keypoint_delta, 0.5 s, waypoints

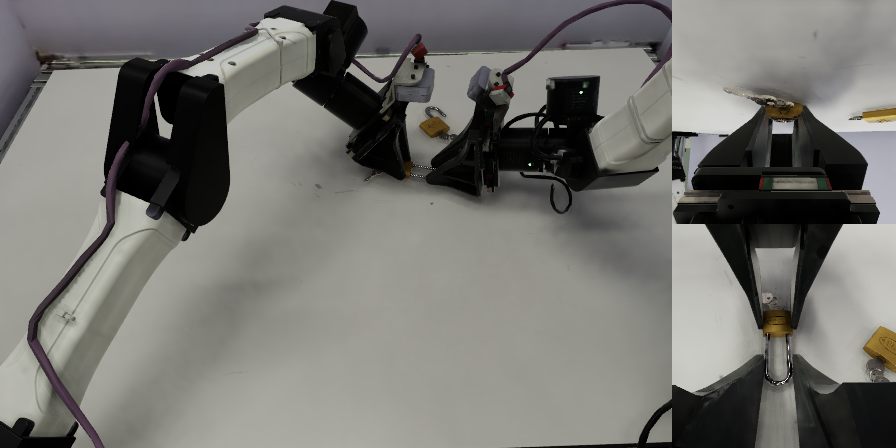R 133 516 538, -92 24 31, 31 -3 95, 24. L 85 516 552, 80 56 -22, 27 -1 96, 29. Camera 535, -2 76 65, 100 2 0

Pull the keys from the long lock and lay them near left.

R500501498494501477505502516 L501502498506498510497497484
